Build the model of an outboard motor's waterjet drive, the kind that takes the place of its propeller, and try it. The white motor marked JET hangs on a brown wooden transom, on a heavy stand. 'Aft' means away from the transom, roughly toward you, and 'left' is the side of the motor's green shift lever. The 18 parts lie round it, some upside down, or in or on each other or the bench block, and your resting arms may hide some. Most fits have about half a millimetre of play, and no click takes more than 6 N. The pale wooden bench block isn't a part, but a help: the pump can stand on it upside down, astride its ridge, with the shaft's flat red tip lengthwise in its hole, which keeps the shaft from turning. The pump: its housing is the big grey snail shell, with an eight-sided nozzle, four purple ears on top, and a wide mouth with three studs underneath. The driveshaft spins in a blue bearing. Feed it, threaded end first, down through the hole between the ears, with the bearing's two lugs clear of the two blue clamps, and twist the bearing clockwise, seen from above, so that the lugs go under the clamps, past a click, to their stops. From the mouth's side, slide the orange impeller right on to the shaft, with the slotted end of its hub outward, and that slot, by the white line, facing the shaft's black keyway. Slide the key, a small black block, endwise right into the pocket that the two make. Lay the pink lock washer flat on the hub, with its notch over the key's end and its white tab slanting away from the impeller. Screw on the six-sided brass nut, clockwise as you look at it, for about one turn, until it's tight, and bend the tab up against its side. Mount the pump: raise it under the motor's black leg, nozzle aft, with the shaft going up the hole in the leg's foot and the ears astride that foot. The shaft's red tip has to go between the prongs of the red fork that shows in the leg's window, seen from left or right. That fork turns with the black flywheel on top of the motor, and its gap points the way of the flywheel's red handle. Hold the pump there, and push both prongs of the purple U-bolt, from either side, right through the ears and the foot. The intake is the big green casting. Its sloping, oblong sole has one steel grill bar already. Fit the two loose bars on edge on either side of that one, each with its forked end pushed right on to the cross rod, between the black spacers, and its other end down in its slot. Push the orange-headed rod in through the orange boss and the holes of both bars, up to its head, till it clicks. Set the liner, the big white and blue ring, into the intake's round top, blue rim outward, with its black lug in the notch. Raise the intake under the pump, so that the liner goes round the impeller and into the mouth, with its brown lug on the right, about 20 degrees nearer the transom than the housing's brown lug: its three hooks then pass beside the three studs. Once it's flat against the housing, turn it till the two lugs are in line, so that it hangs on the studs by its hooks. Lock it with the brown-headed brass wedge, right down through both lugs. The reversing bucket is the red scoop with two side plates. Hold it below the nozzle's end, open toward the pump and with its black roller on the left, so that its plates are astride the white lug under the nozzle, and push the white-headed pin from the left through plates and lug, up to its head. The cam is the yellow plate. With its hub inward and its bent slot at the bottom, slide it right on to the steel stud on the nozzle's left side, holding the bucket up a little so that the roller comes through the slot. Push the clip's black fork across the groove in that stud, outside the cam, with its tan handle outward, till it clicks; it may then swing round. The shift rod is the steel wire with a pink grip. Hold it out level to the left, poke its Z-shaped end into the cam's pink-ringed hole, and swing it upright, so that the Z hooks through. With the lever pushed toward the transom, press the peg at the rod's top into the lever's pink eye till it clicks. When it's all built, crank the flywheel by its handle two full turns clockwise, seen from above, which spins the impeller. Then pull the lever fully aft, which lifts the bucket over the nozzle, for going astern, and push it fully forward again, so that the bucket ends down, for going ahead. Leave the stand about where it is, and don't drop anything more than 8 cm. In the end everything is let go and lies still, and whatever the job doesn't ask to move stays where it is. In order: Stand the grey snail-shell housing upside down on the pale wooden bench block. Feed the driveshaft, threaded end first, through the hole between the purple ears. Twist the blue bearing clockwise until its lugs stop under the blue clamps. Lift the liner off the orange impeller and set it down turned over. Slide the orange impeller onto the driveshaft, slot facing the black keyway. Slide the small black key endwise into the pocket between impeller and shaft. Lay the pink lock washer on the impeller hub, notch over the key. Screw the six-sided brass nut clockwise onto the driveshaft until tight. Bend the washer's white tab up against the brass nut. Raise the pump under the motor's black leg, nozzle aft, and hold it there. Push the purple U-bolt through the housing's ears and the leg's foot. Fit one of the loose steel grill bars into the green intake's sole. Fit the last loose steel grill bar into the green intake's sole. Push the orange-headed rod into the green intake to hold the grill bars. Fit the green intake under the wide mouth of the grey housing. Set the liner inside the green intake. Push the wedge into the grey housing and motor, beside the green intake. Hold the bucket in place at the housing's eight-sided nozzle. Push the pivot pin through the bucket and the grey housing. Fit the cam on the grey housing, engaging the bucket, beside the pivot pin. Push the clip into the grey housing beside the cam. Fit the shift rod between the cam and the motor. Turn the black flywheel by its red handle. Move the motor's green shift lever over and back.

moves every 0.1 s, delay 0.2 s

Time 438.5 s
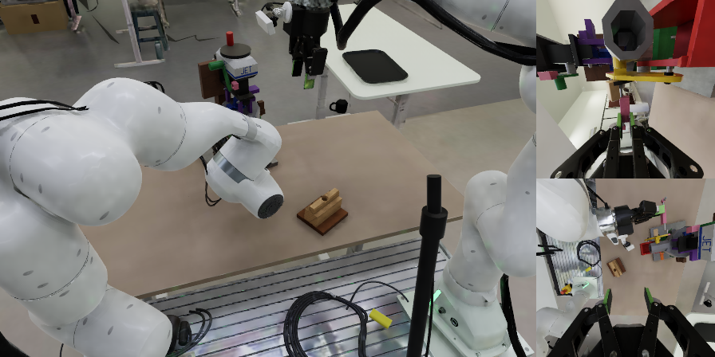C542 R516614461492600496466501594067e618577403 L455659475451509587504600492018e433577344

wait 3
L501500501
hold
L503501502
L504501502499499500490
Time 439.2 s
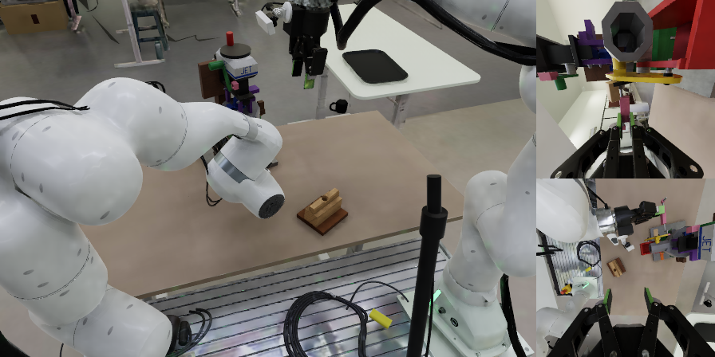C542 R516614461492600496466501594067e618577403 L456659475451509587504600492018e433577345

L504498502498499503490
L503496502497500505490
L501493501496501508490
L499492500494501511490
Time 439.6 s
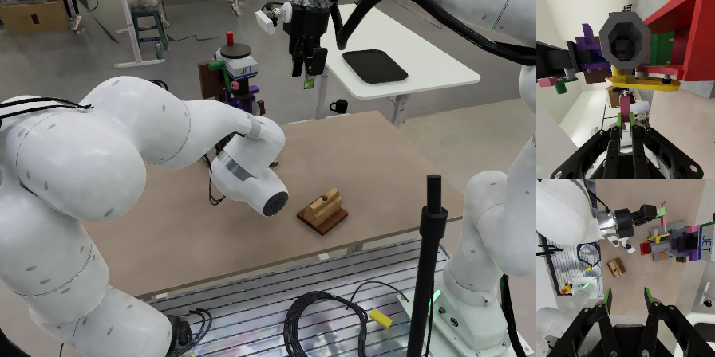C542 R516614461492600496466501594067e618577403 L457659476450509586501600490018e434577346

L499489500493501512490
L499490500493501512490
L500489501493502513490
L500490502493502513490
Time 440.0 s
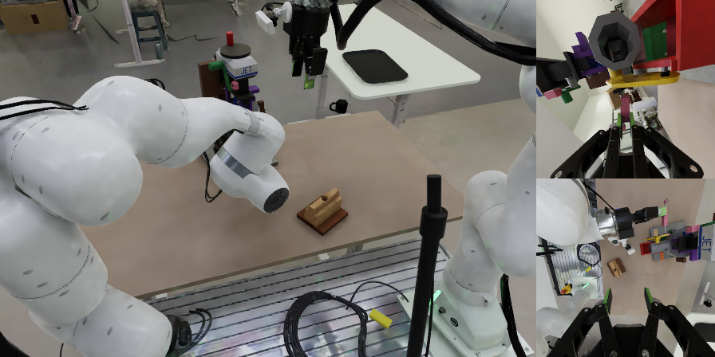C542 R516614461492600496466501594067e618577403 L457656476450508586485597482018e433577344

L501490502493502512490
L501490503493501512490
L502490502492501513490
L502490502492501513490
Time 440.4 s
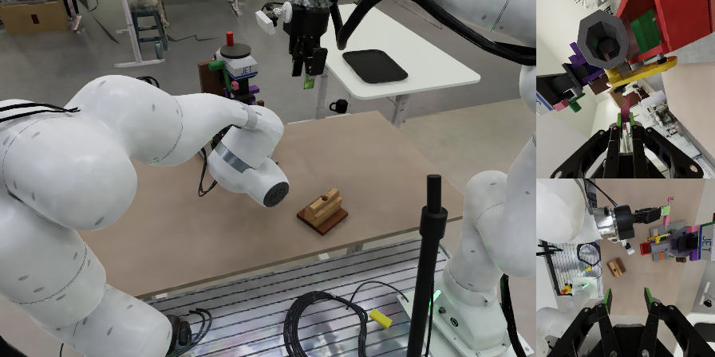C542 R516614461492600496466501594067e618577403 L458652477450508586466590472018e432577342

L503490502493501512490
L503491503493501512490
L505491504493501513490
L505491503493502513490
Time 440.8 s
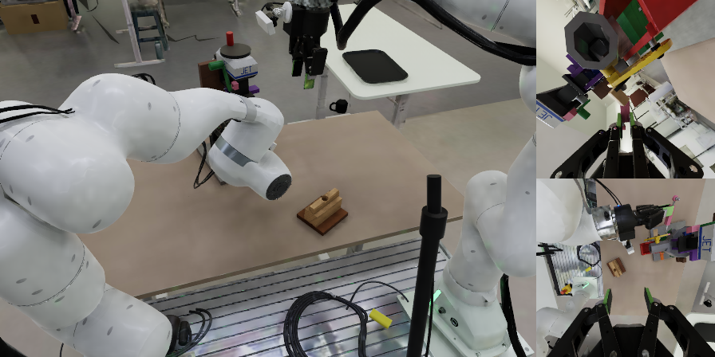C542 R516614461492600496466501594067e618577403 L459648478450508586449578463018e432576341

L506492503493502513490
L506492504493501512490
L506491504493501512490
L507492505493501513490
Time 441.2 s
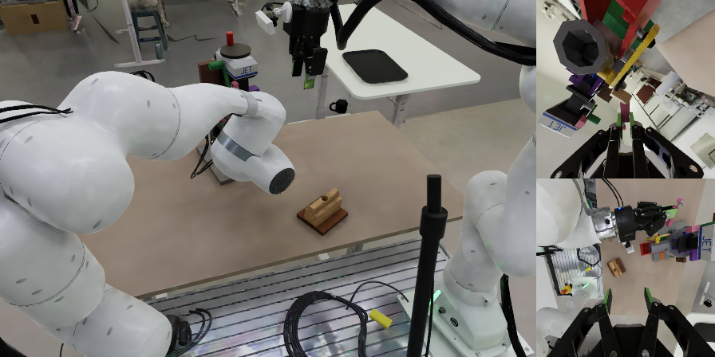C542 R516614461492600496466501594067e618577403 L461644479450507586435563457018e432576341

L507494504493501513490
L507494505493501513490
L507494504493501511490
L506494504494501510490
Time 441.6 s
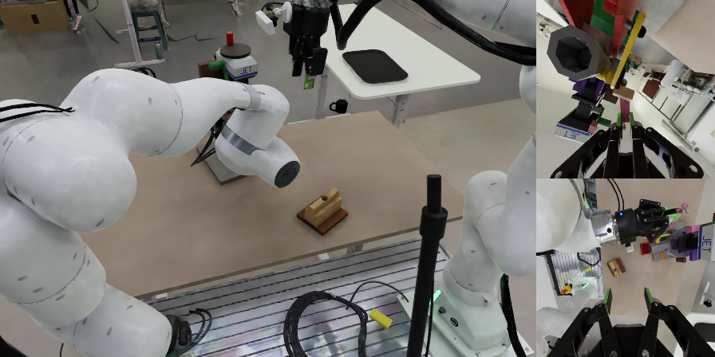C542 R516614461492600496466501594067e618577403 L464641481450507586424544452018e432577342

L506494503494501508490
L505495503495501506490
L505495503495501505490
L504495502496501505490
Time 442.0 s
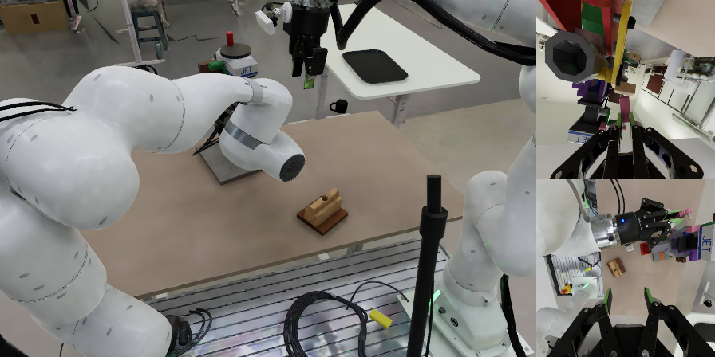C542 R516614461492600496466501594067e618577403 L466639482450508586418529450018e433577343

L503497502497500503490
L502498501498500502490
hold
hold
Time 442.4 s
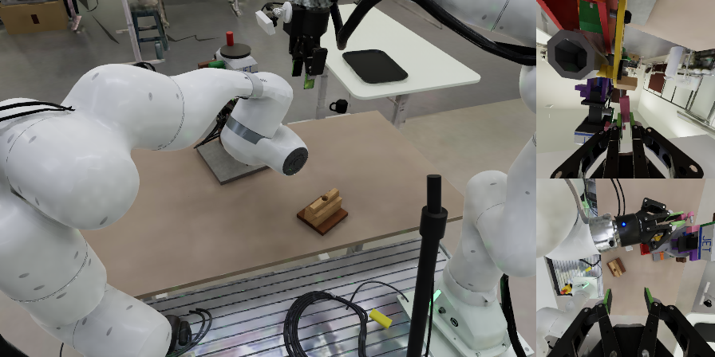C542 R516614461492600496466501594067e618577403 L468637483450509586416521449018e433577343

hold
hold
L500499500500500501490
L501499501499500503490
L503498502499501505490
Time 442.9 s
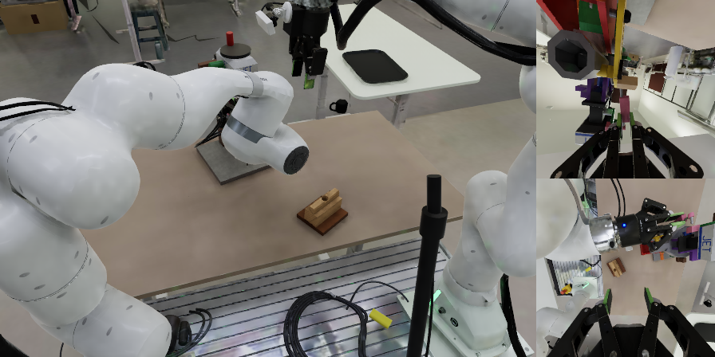C542 R516614461492600496466501594067e618577403 L468637483450510586416520449018e433577343

L504497503498501506490
L504497503497501507490
L505497503497501507490
L505498503497501507490
